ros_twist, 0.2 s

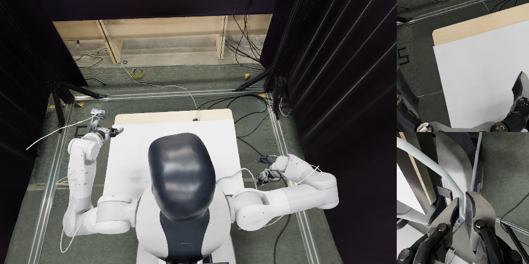R 230 -406 -9, -6 48 -88, 0 -88 -48, 6. L 460 361 305, 80 -17 -58, -24 -97 -4, 126. Camera -166 -39 1319, 49 -3 -87, -5 -100 1

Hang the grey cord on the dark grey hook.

right_twist: {linear: {x: -0.019, y: 0.011, z: -0.012}, angular: {x: 0.03, y: 0.12, z: -0.26}}
right_gripper: {position: 0.000}
left_twist: {linear: {x: 0.000, y: 0.000, z: 0.000}, angular: {x: 0.00, y: 0.00, z: 0.00}}
left_gripper: {position: 0.126}
